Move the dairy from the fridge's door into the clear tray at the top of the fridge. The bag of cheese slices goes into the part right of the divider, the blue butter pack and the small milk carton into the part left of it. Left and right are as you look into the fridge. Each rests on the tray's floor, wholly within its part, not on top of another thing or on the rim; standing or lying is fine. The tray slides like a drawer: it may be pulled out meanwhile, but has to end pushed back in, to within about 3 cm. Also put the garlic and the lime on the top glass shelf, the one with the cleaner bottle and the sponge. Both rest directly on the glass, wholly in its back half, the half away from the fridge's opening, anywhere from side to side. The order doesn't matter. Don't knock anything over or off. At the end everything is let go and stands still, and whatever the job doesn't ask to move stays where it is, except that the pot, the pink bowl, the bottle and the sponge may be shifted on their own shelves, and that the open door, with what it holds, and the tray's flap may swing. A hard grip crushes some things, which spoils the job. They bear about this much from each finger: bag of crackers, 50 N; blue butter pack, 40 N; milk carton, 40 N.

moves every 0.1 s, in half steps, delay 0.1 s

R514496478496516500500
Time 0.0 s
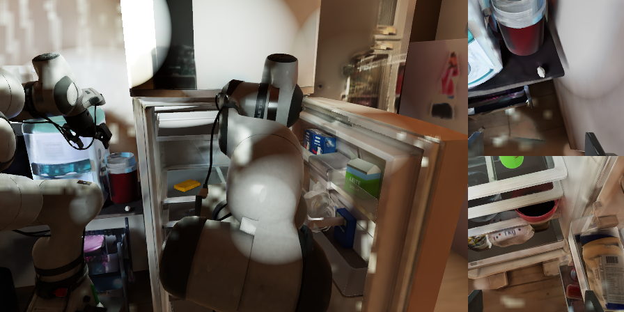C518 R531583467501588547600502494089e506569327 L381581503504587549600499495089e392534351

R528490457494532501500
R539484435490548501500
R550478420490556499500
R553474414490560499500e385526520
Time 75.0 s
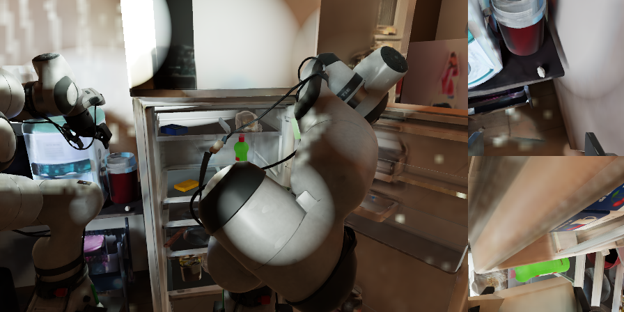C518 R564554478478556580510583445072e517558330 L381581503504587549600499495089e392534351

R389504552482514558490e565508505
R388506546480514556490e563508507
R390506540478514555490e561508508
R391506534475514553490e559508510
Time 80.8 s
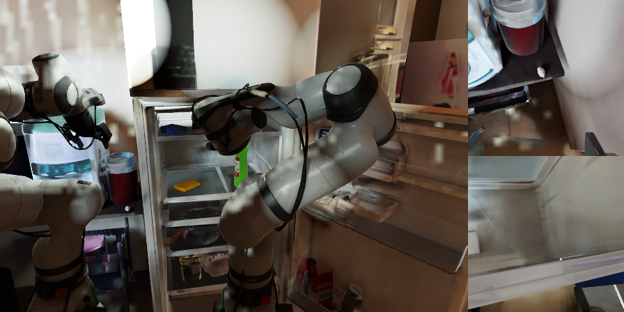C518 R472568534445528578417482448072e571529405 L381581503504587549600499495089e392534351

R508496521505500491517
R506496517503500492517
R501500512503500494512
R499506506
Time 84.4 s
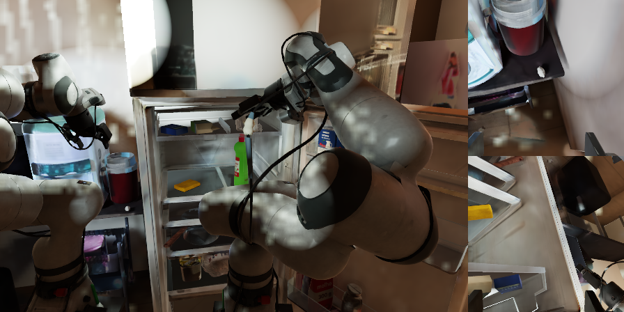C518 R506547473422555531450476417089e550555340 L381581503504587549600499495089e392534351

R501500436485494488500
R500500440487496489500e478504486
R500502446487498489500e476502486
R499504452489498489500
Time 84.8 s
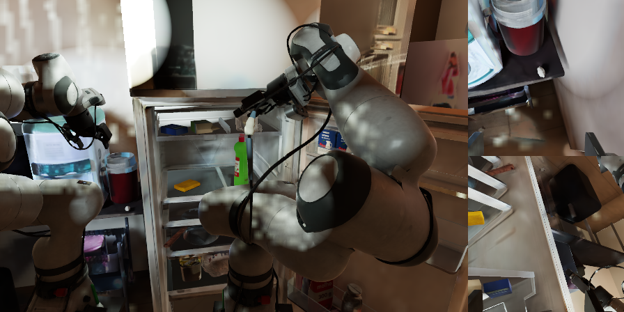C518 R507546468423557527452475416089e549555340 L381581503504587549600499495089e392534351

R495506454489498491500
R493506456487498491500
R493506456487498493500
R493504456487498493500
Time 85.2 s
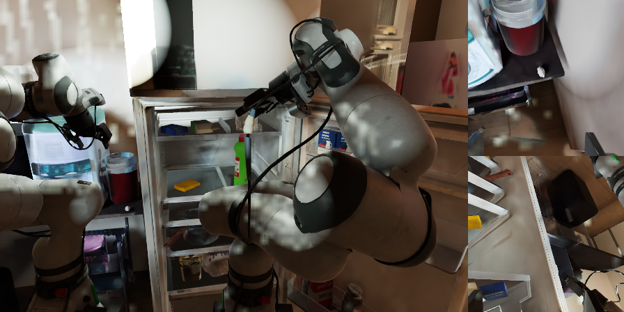C518 R508544464423559525453475415089e548555339 L381581503504587549600499495089e392534351

R492506463489500493500
R490508467489500493500e479500490
R489510471491502493500e479500490
R489512473491502493500
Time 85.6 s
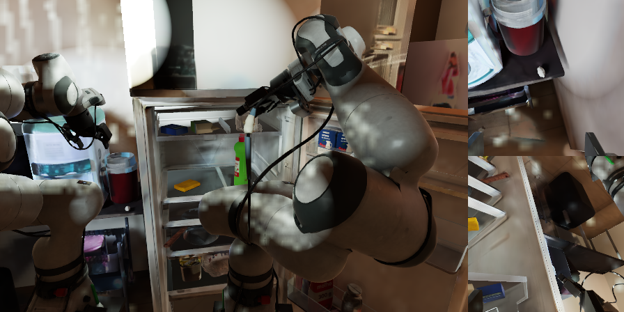C518 R508544463423559524453474415089e548555339 L381581503504587549600499495089e392534351

R487512473491502493500
R487512473491500495500
R488510479491500495500
R493506487
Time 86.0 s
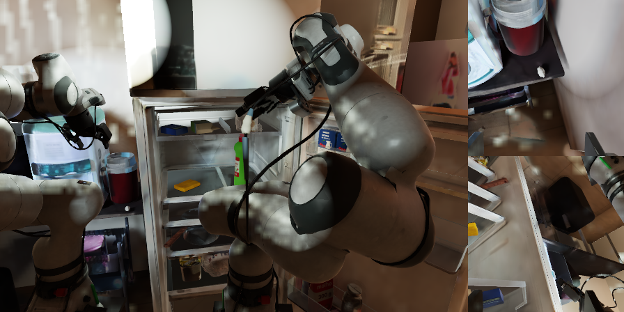C518 R508545461425562523453473416089e547555339 L381581503504587549600499495089e392534351

R493504493
R496502498
hold
hold
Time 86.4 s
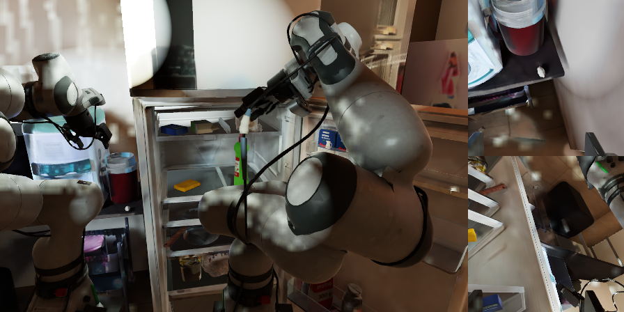C518 R507545460426563522452472417089e546555338 L381581503504587549600499495089e392534351

R488484505508496503500e510506503
R461438514529486505500e536512512
R424370520557474510500e572518531
R389296512586460517500e608526555
R369238480605450525500e637532578
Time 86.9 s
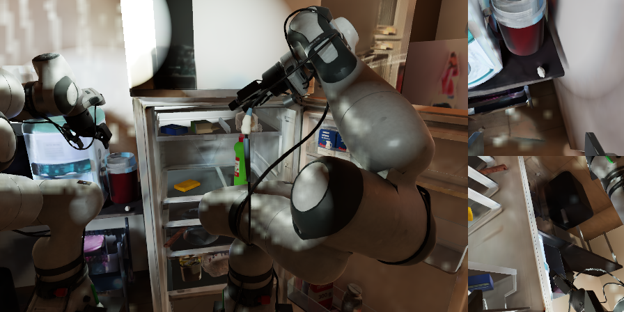C518 R500535461422557526458484410089e550556340 L381581503504587549600499495089e392534351

R406296472579460522500e610524567
R417286438579460528500e609526579
R435282416580460536500e599528582
R445282399579462540500e591526585
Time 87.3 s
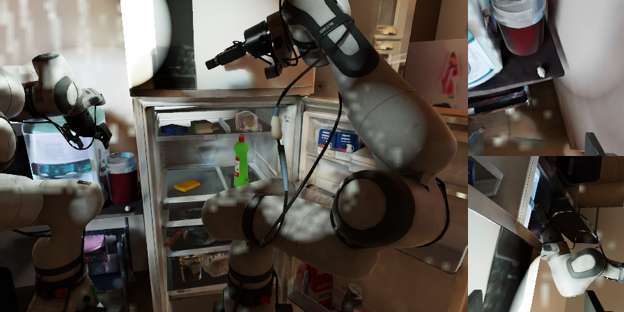C518 R482499454409531528480525405089e567560350 L381581503504587549600499495089e392534351

R466330411560470532500e572520571
R486398447538482520500e545510549
R498448482521490512500
R500474504513496507500
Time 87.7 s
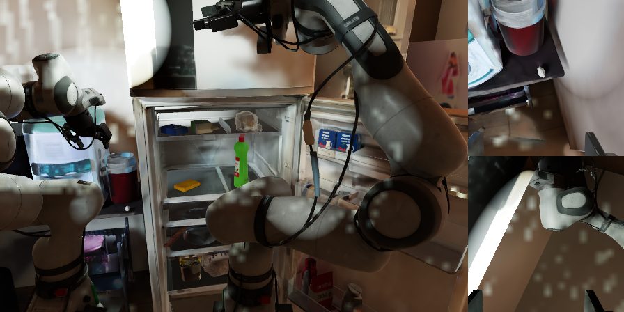C518 R478480441403514520488544411089e575563358 L381581503504587549600499495089e392534351

R499482510508500503500
R499484512508502503500
R499484512506502503500
R497486510
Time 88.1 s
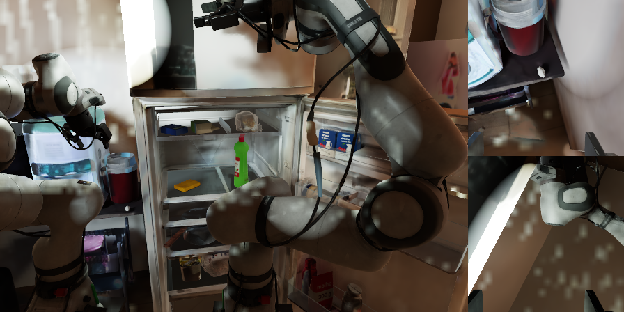C518 R478479441403513520487545412089e576564359 L381581503504587549600499495089e392534351

R497492508
R495494507
R494496505
R496498504
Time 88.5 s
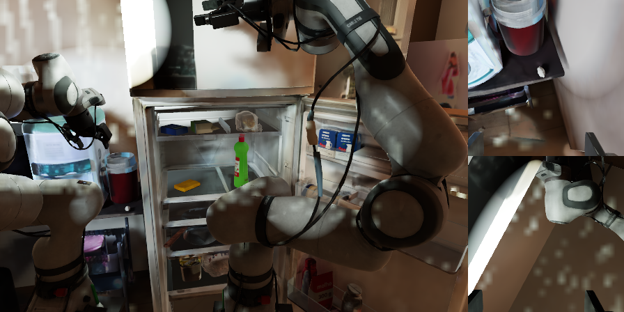C518 R478478442403511521486547413089e576564359 L381581503504587549600499495089e392534351

hold
hold
hold
hold
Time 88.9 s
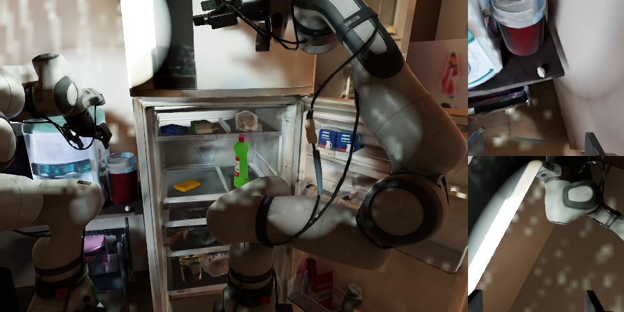C518 R478478443403511521487547413089e576563359 L381581503504587549600499495089e392534351

hold
hold
hold
hold
L498524518496498500471
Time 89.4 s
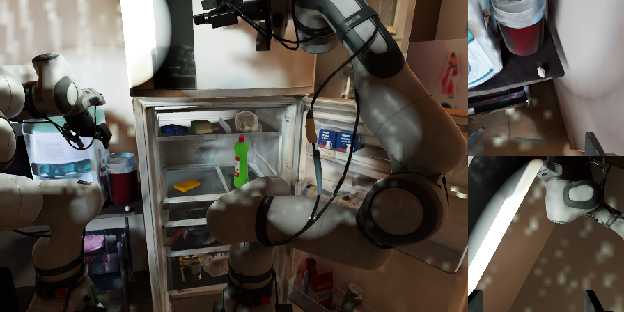C518 R478477443403511521486547413089e576563359 L381581503504587549600499495089e392533352

L498546536490498501471
L496564553486496499473
L497578567486496501483
L498584573484496502494
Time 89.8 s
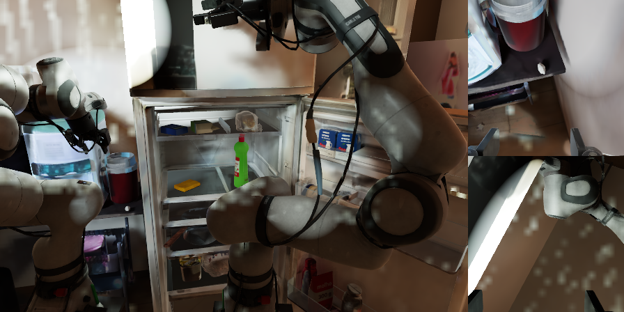C518 R478477443403511521486547413089e576563359 L380588507504589545600498496059e391527358

L500580572486496501500
L500578574486496501500
L498576575488496501500
L498574573488496501500
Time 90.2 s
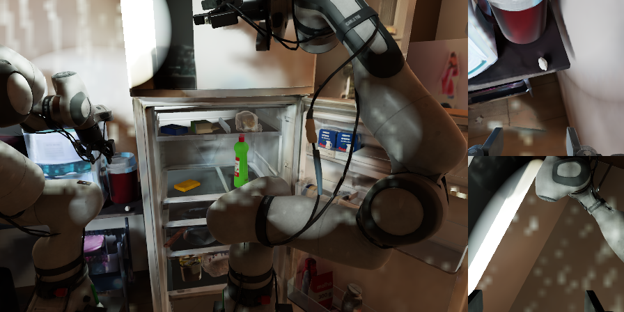C518 R478477443403511521486547413089e576563359 L380599514503592539600499496060e390517371

L497578571488496501500
L497580571488496501500
L499580568490498501500
L497582569492498501500
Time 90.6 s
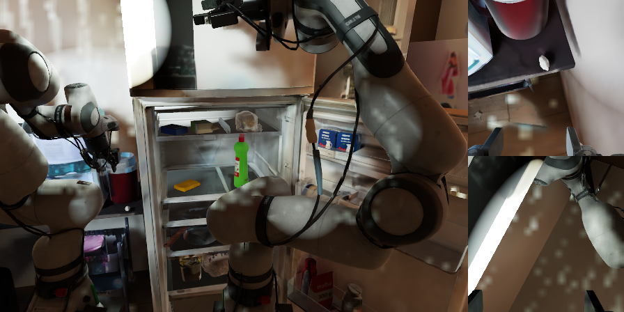C518 R478477443403511521486547413089e576563359 L380611523502594533600499497060e389509390

L497586569492496501500
L497584565492496501500
L499586564494496501500
L499586564494496501500
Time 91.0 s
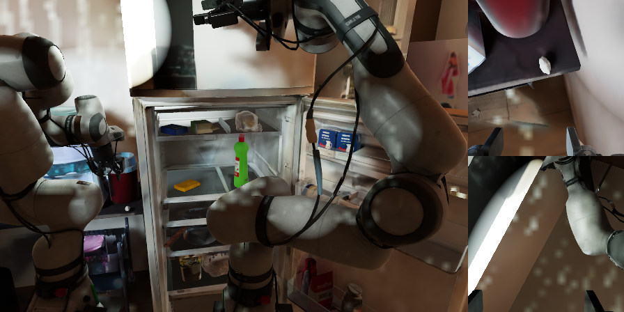C518 R478477443403511521486547413089e576563359 L380623530501596529600500497060e388506408

L498582561
L497562549
L496552543498496500500
L496544537
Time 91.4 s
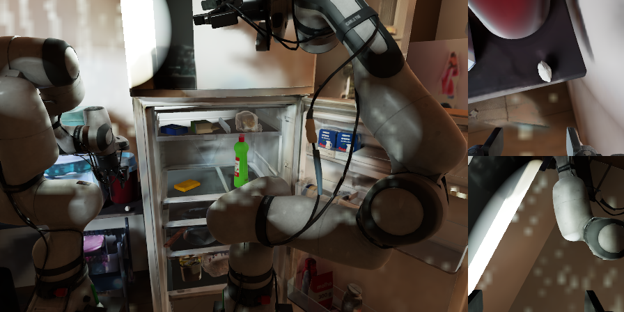C518 R478477443403511521487547413089e576563359 L380634536500597526600501497060e388506422

L495538533
L495534529
L497530525500498500500
L496524523
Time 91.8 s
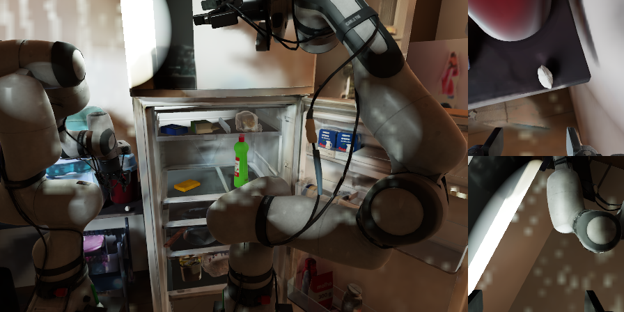C518 R478477443403512521487547413089e576563359 L380639539500597525600501498060e387507429

L496522523
L496520521
L496520519
L496518517
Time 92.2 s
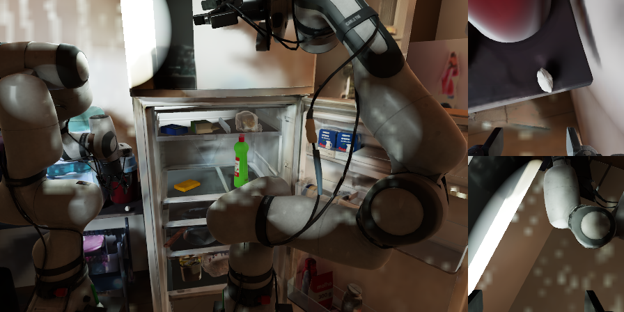C518 R478477443403511521487547413089e576563359 L380642541500597524600501497060e387508433

L498514514
L497508512
L497504510
L497502508
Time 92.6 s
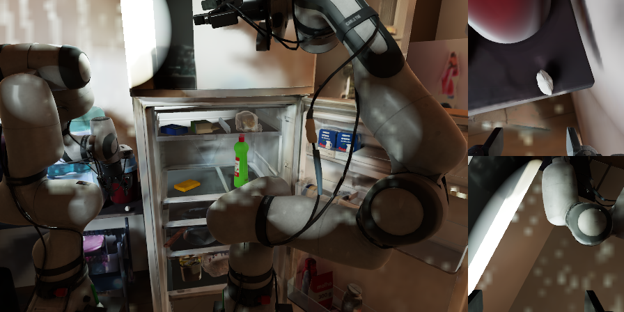C518 R478477443403511521487547413089e576563359 L380644542500597524600501497060e387508435

L497500508
L497502506
L497502506
L496502502
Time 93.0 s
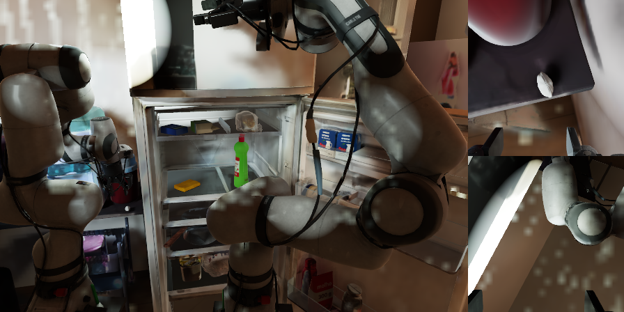C518 R478477443403511521487547413089e576563359 L380644542500597525600501497060e387509435

hold
hold
hold
hold
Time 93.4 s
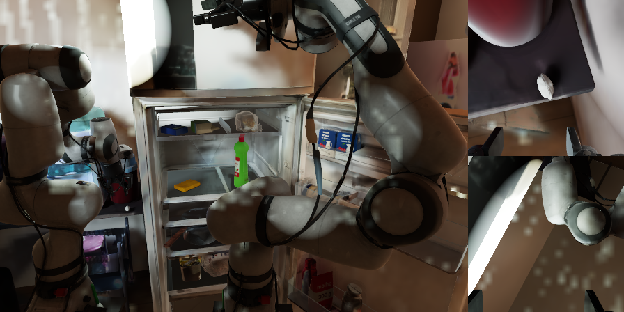C518 R478477443403511521487547413089e576563359 L380644543500597525600501498060e387509436

hold
L500524516500484496500
L501548532501470490500
L505572546503460488500
L505584550503458488500
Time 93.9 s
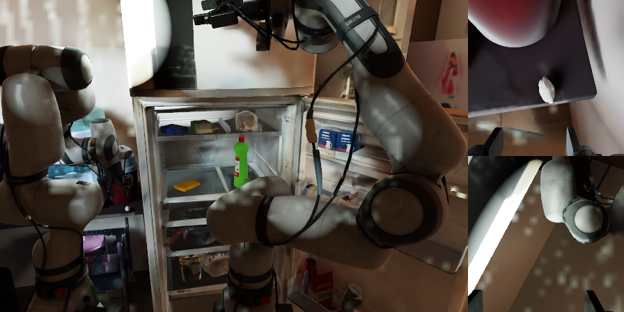C518 R478477443403511521487547413089e576563359 L380646545500597526600498508060e387510439

L506568540501468492500
L508560535501474492500
L508550533501476494500
L509538527502480496500
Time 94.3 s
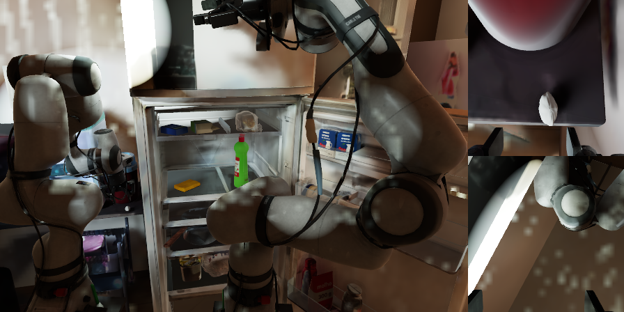C518 R478477443403511521487547413089e576563359 L380657550500596527597493525060e387515451

L509534523502484496500
L508530519502486498500
L506526517502488498500
L505520513502492500500
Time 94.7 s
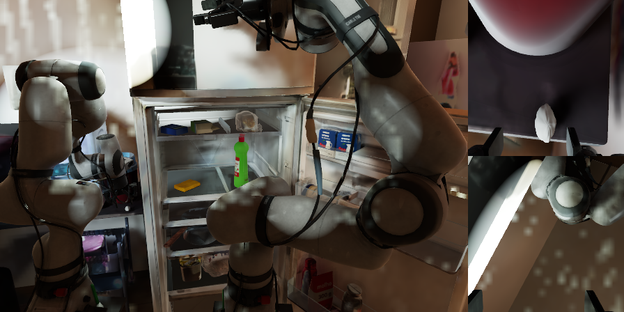C518 R478477443403511521487547413089e576563359 L380662553500596528594490533060e387518456

L505518512502492500500
L505516510502492500500
L505516510502492500500
L503518510502492500500
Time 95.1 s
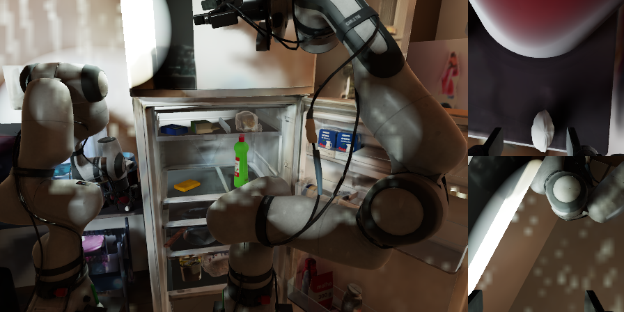C518 R478477443403511521487547413089e576563359 L381665554500596529592489537060e388520459

L503516508500494500500
L503512506
L503506506
L502500504
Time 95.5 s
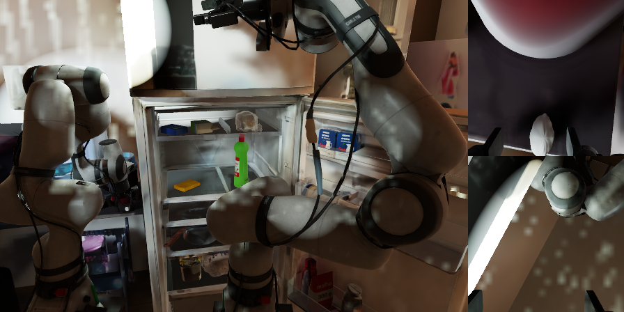C518 R478477443403511521487547413089e576563359 L381667555500596529591488540060e388521461

hold
hold
hold
L500500500500500500460
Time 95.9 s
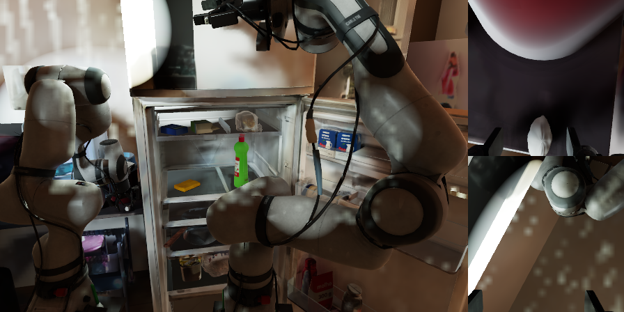C518 R478477443403511521487547413089e576563359 L381667555499596529591489540060e388521461

L498500498500500500460
L498500498500500500460
L498500498500500500460
L500500498500500500462
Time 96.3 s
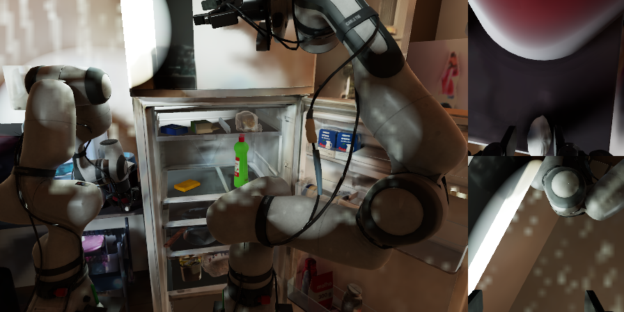C518 R478477443403511521487547413089e576563359 L381667555499596529591489540032e389521461

L500500498500500500472
L500500498500500500480
L500500498500500500480
L500500498500500500480
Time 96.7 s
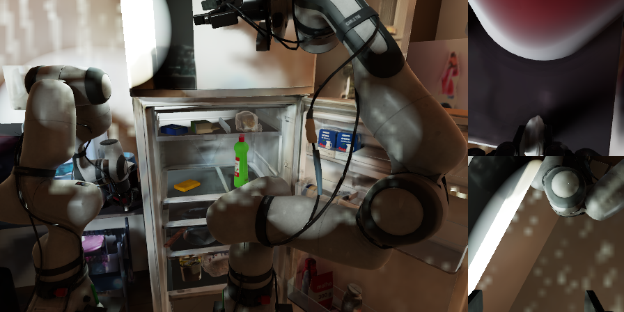C518 R478477443403511521487547413089e576563359 L381667555499596529591489540020e389521461

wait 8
L499488490498506500490
L496476480498510502490
L495460468496516502490
L493444456494522503490
L492428443492530505490
L493416432490534505490
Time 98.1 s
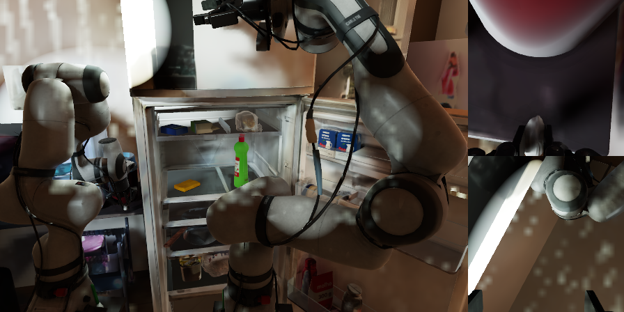C518 R478477443403511521487547413089e576563359 L380664553499596529593490535020e388519458

L495400416491542507490
L496388406491546507490
L497378392491552511490
L496370384491556513490
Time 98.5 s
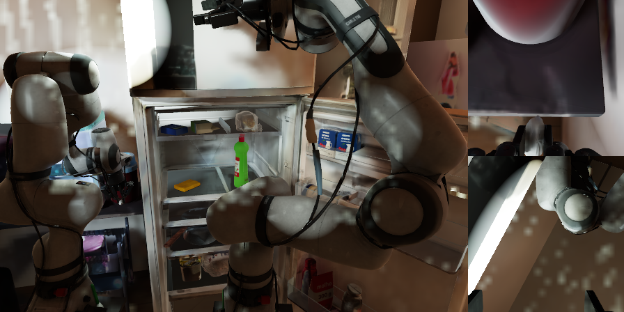C518 R478477443403511521487547413089e576563359 L380652545501596526598494518020e387512444

L495366376494558515490
L494400402495542511490
L491400400497542512490
L491400396498546514490
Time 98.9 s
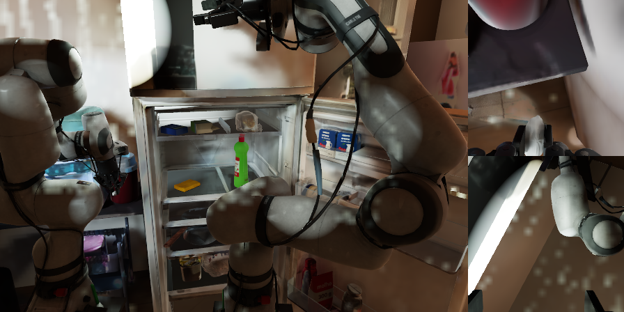C518 R478477443403511521487547413089e576563359 L380635531503597524600499493020e388506418

L490390386498552518490
L493382382500554520490
L495378378503554524490
L497382378505554526490
